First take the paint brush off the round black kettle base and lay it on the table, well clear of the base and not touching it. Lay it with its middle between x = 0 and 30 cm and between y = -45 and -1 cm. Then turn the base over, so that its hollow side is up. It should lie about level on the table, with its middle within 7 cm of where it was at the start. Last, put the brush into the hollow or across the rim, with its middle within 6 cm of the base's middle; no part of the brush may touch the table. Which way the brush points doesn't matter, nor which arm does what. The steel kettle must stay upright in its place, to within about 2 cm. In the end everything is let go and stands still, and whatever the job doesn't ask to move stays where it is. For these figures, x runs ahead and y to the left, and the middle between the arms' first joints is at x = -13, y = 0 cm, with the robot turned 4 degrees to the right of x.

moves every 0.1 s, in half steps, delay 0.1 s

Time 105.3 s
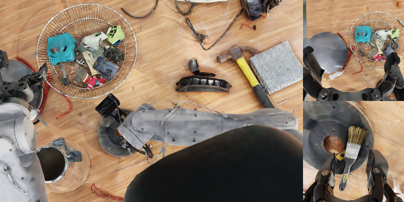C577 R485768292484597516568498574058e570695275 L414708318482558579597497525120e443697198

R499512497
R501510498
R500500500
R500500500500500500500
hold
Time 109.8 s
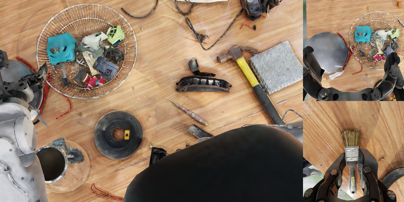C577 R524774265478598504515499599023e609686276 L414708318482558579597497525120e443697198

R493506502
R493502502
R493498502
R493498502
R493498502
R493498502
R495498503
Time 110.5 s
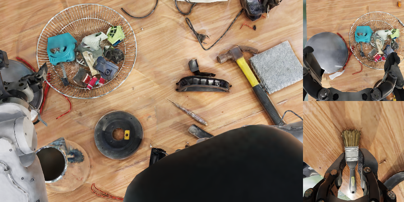C577 R524775264478597504515499599023e608687276 L414708318482558579597497525120e443697198

hold
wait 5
R500500500500500500519
R500500500500500500519
R500500500500500500515
hold
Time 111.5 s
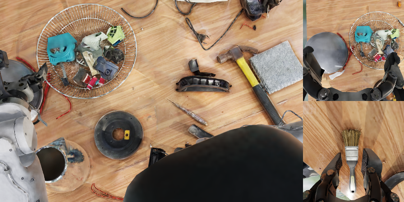C577 R523775265478597505515499599039e608687276 L414708318482558579597497525120e443697198

hold
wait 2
R500468500
R500436500
R483434516503502505500
R468448528503504509500
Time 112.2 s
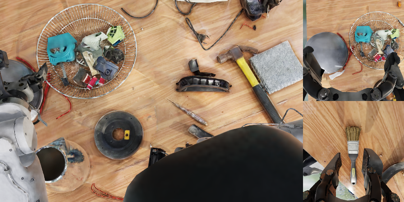C577 R522768265477597505515499599040e609685277 L414708318482558579597497525120e443697198

R454472540504508514513
R448488547505510516513
R448496547505510516508
R446498546504510516511
R443498547504510516510
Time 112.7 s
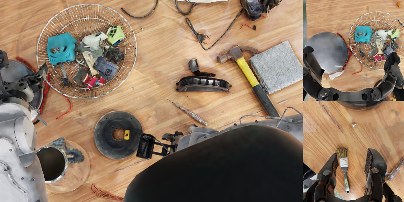C577 R510762274465593510521497598054e607686279 L414708318482558579597497525120e443697198

R445498548504510516506e478520489
R445498548505510516510e479520487
R446500546504512516509
R447500544504510516506
R444500546504510516510
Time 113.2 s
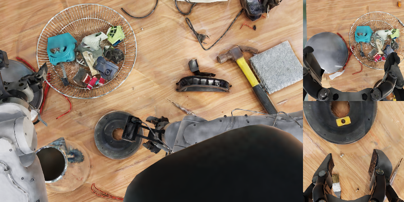C577 R494761288451585519531497595070e600690277 L414708318482558579597497525120e443697198

R450500541504510514509
R458500535503508511506
R468502530501506509500
R474506523502506507506
R480510519502504507506
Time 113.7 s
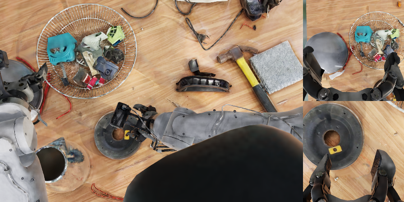C577 R484762295445580524536498593080e595692277 L414708318482558579597497525120e443697198

R485512514
R490512512499504502500
R489508509501504504500e491510489
R489508507
R494512506
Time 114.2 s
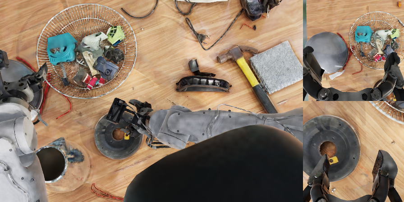C577 R480764299442577526539498592085e591694275 L414708318482558579597497525120e443697198

R491508508499502502500
R493506508
R497504503
hold
hold
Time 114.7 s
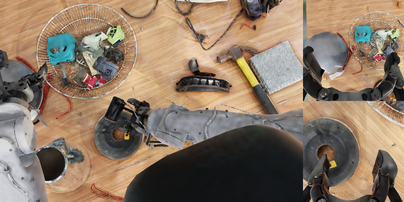C577 R479765300441576527539498592085e590695275 L414708318482558579597497525120e443697198

hold
R496504499
R492508498499502502500
R491512495
R494514494
R494512494
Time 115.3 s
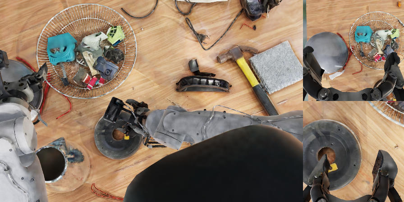C577 R477766300441576527540499592085e588695274 L414708318482558579597497525120e443697198

R494512494
R494514494
R494514494
R494514494
R497516495
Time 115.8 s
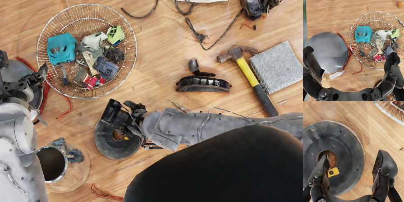C577 R475769299441576527541499591085e586696273 L414708318482558579597497525120e443697198

R501516496
R503512497
R501512496
R499516496
R501514496
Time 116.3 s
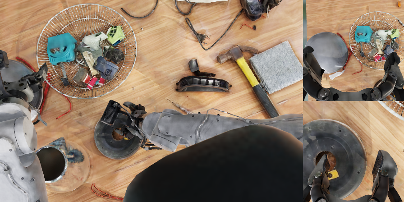C577 R475772299441576527541499591085e585697272 L414708318482558579597497525120e443697198

R503512497
R501514498
R501512496
R501512496
R501514496
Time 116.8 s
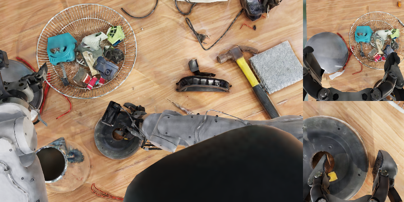C577 R475775299441576527541499591085e584697272 L414708318482558579597497525120e443697198

R500500500
R500500500500500500500
hold
hold
R503500499500500500492
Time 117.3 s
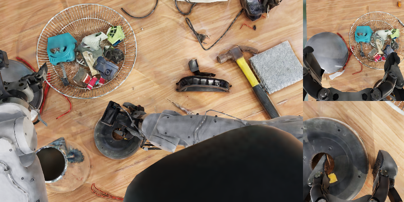C577 R474775299440575527541499591086e583697272 L414708318482558579597497525120e443697198

R501498498500500500492
R502500501500500500460
R502500501500500500460
R502502501501500498460
R503502499501500498460
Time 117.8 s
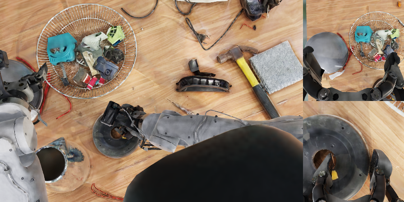C577 R474774299440575527540499591070e583697272 L414708318482558579597497525120e443697198

R503502499500500500460
hold
hold
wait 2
R502474501 L520492481503502484495
R502446501 L538484464503504470495
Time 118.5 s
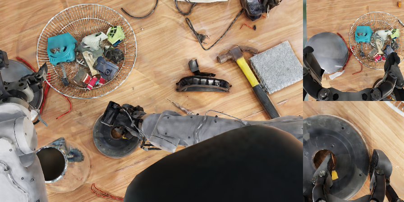C577 R474774299440575527540499591070e584697272 L415708317483558580597494524119e444697197

R493424515499502504490 L541480456504504466491
R492420527500502508490 L538480457504502466494
R494444525502502507490 L524488470503500478500
R497448529500504508490 L520488475503500482495
R498438535497506510490 L530488470503502476495
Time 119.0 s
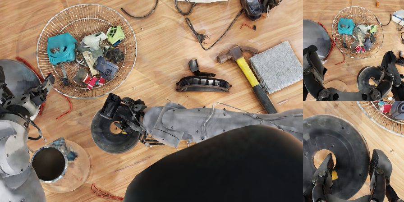C577 R475760301439574527542502591070e589694275 L424704308501558582593469521110e448699192

R497434545499506510490 L528488469503502476500
R495434542498504512490 L526486468503502478494e498500472
R495432542498504512490e513494504 L529486467501502475495e495498467
R498434541498506512490e510496503 L525488468501502477500
R498436539498506512490 L526488468503502476494
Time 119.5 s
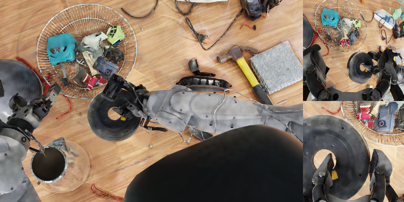C577 R475746310434570527545508589070e592692278 L432700301516554583584449518101e450700186

R500436540496504511490 L531486468504502474494
R498434541499504510490 L528490469503502478500e497496461
R497432543499506510490 L528488469503502478495e488494457
R497430543498506512490 L530490465501502475495
R497432543498506512490 L526490468501502475500
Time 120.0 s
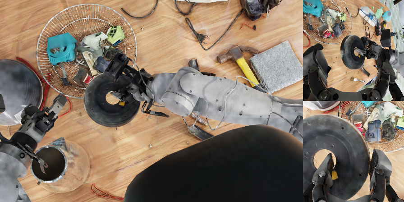C577 R475732319429565528548515587070e594690280 L441696293529546584571431514093e452700179

R498434541499506510490 L526490470501502477494e506496466
R498430541498504512490 L530488470501502475495e502492459
R498432541498504512490 L528492471503502478500
R500434542499506510490e494498505 L530498492503502478494
R500432540499506510490e492498506 L532502510503502478494e508500496
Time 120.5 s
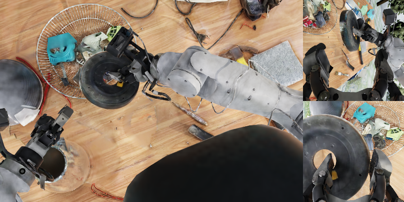C577 R475717328425560529550522584070e595687283 L448693286541537584554417510085e456699172

R497434537498506512490 L533504516500502479500e501500498
R497458522500502508490 L519508508499502489500
R497480510 L516508517500502492493
R497494503 L518508529501500490493
R497494503 L520508529501500490500
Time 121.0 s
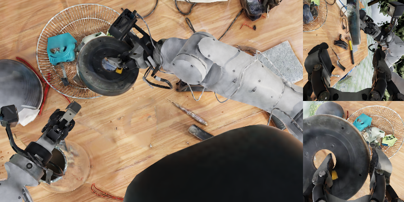C577 R476708333423556530551526582070e594686284 L454694290546530584543410509077e457700173

R497492503 L516508524500502492500e494502513
R497494501 L511506518500502494500e491500510
R497496501 L508506515501500496500
L509504513501500496500
L509504513500502494500
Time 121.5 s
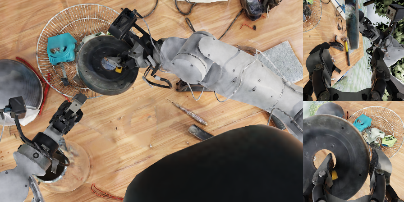C577 R475708334423556530551526582070e594686284 L457696295548527584538408508074e458700176

L509502513
L509504513501500496500
L506502508
L501502503
hold
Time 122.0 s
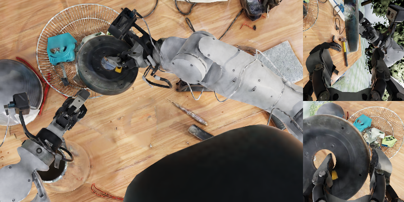C577 R475708334423556530551526582070e594686284 L459696298549525583535407507074e458701178

hold
L512506523
L522512538
L522508532
L517508526
L515508526
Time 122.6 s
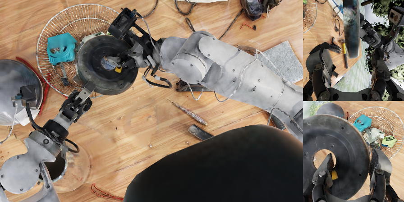C577 R475708334423556530551526582070e594686284 L462698303549525584535407507074e459701182

L516506524498500499500
L513504519
L510504516
L509504513
L507504513
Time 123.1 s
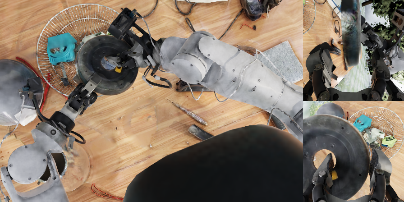C577 R475708334423556530551526582070e594686284 L465700308549526583535407508074e460702186

L509504513
L509504513
L506502508
L503502503501500498460
L501502503500500500460
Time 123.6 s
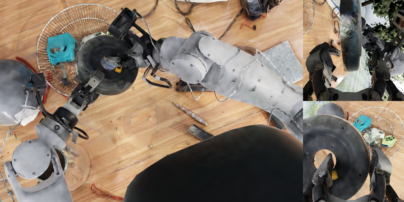C577 R475708334423556530551526582070e594686284 L467700310549525583535407508068e460702188

L500500500500500500460
L500500500500500500460
L500502500500500500469
L498502499500500500472
L498502499500500500473
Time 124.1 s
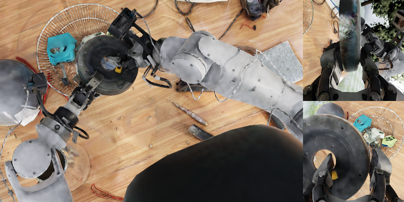C577 R475708334423556530551526582069e594686284 L467700311549525583534406508028e460702188

L498502499498500499473
hold
hold
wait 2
R500500500500500500515
R500500500500500500515
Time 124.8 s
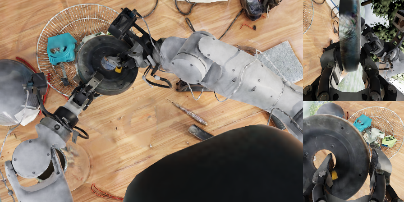C577 R475708334423556530551526582070e594686284 L467700311549525583534406508028e460702188

R500500500500500500513
L504494501
L504494501
L504496501
L504496501
R508482500 L504496501
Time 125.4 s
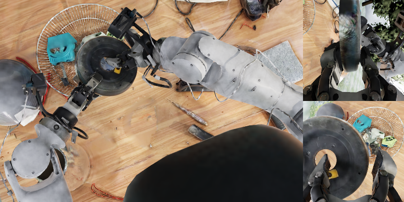C577 R475708334423555530551526582083e594686284 L466701310549526583534406509028e460702188

R516462503
R522452511
R523456513
R528466523497500503487 L500500500524512539490
R534474533492498504487 L500500500546524575490
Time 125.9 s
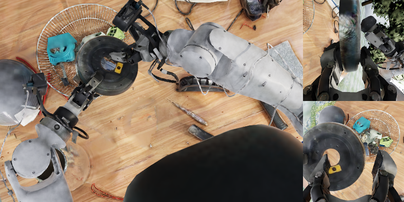C577 R479699335422555529550527583081e596684286 L467700311549525583539408504028e459701188

R540484540492500504479 L501504498545526579490
R534486538494500505486 L501504498538522566490
R529492530495500503492 L501502498530516553490
R517498518 L501504498516508530490
R514496515497502501487 L501502498513508525490
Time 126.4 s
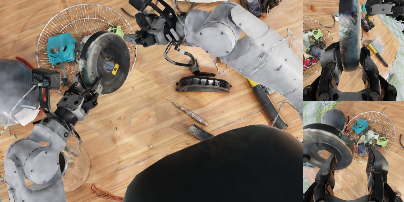C577 R486695342420554526548532582059e600681287 L466701311550525583580449468028e449700184

R515496513496500501487 L498502499516510528490
R516496515496500501492 L498500499515508526490
R512496514 L498504499512506523490
R513498512497500501500 L500504500512506523490
R513498512 L500502500512508523490
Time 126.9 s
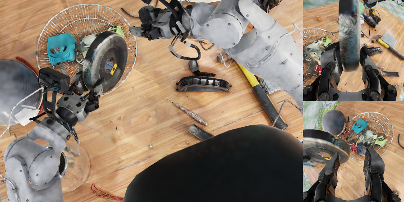C577 R489694345419553524547535581046e601680287 L465702311550525583586475456028e445698183

R513498512497500501500 L500500500512508523490
R508498509 L498500499508504515490
R506500506 L500502500524512543490
L500502500545524577490
L503502497551530587490
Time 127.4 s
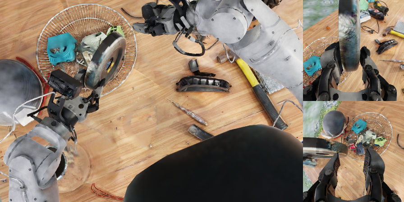C577 R491693347418553523546536581046e602680287 L464702312549525583584510447028e441697183

L501502496549528586490
L503504497549528586490
L503502497551530587490e418448500
L503502497550530589490
L501504498550528589490
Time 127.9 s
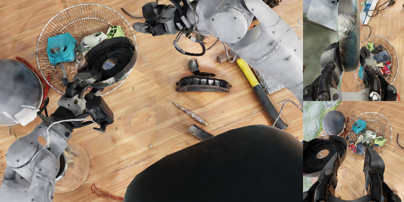C577 R491693347418553523546536581046e602680287 L463700313549526583521589459028e423687182

L503502499551528587490
L501502498551530587490
L501502498528518551490
L496504499506504514490
hold
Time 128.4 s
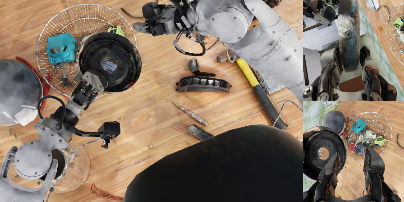C577 R491693347418553523546537581046e602680287 L464699313550527582466593491028e414679183

L496500501
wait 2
R483514482
R466530467503500499500
R470526468
R475526473
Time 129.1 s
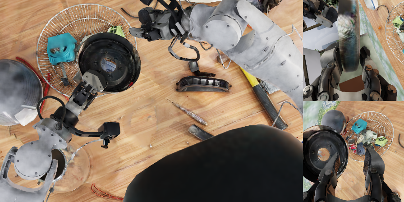C577 R488696344419553524547535581046e601681286 L464699313550527582465593491028e414678183

R476528482
R477526478499500497500
R485524487
R488522492
R488524492
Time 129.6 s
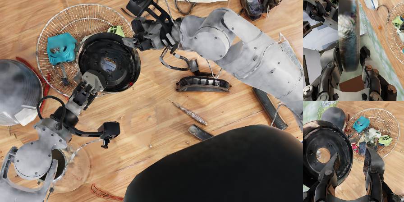C577 R484702341419554524548535581046e599683285 L464699313550527582465593491028e414678183

R492516493
R494514494
R493514496
R491518495
R492518493
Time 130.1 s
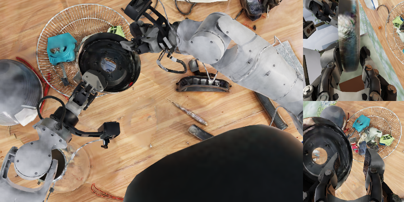C577 R482705341419554524548535581046e598684285 L464699313550527582465593491028e414678183

R492518493
R494512494
R495506496500498500460
R497502497500500500460
R497502497500500500466
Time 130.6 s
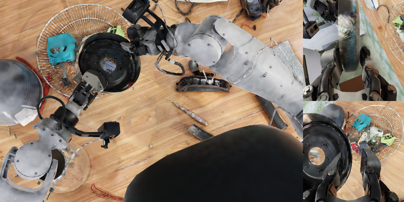C577 R481708340419554524548535581023e597685284 L464699313550527582465593491028e414678183

R497500497502500501486
hold
hold
hold
hold
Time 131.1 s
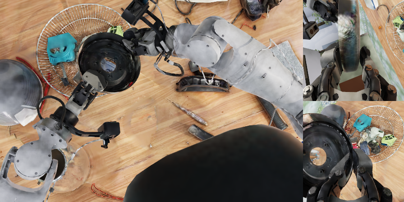C577 R481707339419554524547535581003e597685284 L463699313550527582465593491028e414678183

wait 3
L500500500500500500533
L500500500500500500533
L500500500500500500527
R497498497 L500502500500500500508
R497498497
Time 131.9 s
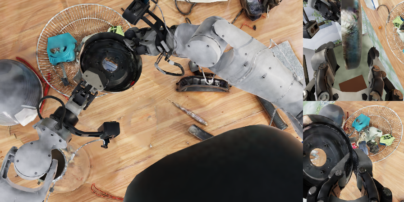C577 R481708340420554525548534581003e597685284 L464699313550527582465593491059e414678182

R497498497
R497498497
L485494474
L471486451
L468484446
R506508506 L463484449499496497500
R513516512501498498498 L455482450498494493500
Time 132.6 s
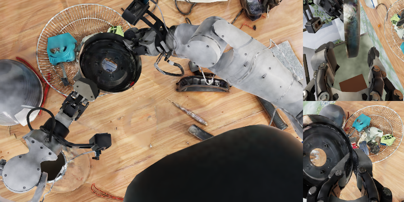C577 R481708340419554524547534581003e597685284 L458696305549527583465593491059e410672175

R514518515 L464488462497494495500
R507534492500498494498 L461492476496490492500
R499550468503496490498 L455490482494486486500
R497562455504494489498 L448490484495484484500
R498560453502494488498 L448488486495482484500
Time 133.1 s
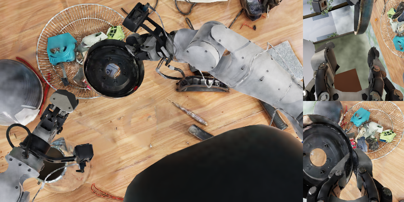C577 R482716337421557523547531583003e598686283 L447693297544525586476596485059e407662165

R497560455502494488498 L445490487493482483500
R495558455503494490498 L447490488493482483500
R495560455503494490498 L447490488493482483500
R496562453502494488498 L450490487495482484500
R495560455502494488498 L447490488495482484500
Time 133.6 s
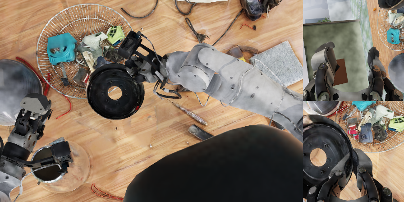C577 R481731326426564521545524586003e598689279 L433690294533524591495597477059e405654160

R495560455504494489498 L448492486493482483500e488448492
R497560455504494489498e490520478 L445490487493482483500e487442496
R498560453501494490498e489520476 L449492488492484485500
R498562453501496490498 L471496491496490492500
R497562455504496489498 L493502496
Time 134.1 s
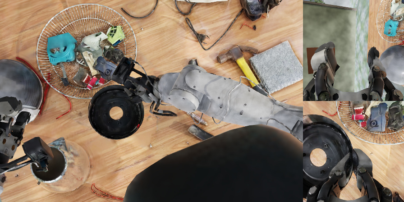C577 R480745315431570519543517589003e595693275 L420687291522524595513595473059e403642158

R496560453502494488498 L503504499
R496564459501494490498
R499564470502496492498
R501556477502498494498
R502546488
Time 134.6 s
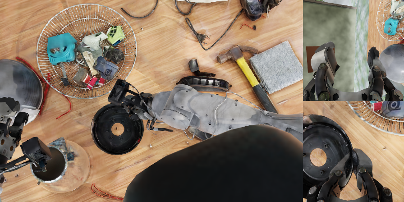C577 R479760306437575518540512591003e592696272 L419687291521524595514595472059e403641158

R501538496
R503534499
R501528498
R503522499
R502518501
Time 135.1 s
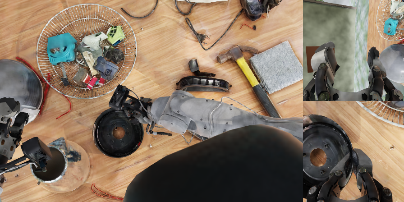C577 R479768305437575518540512591003e589697270 L419688291521524595514595472059e403641158

R502516501
R501516498
R503518499
R503516499
R502510501
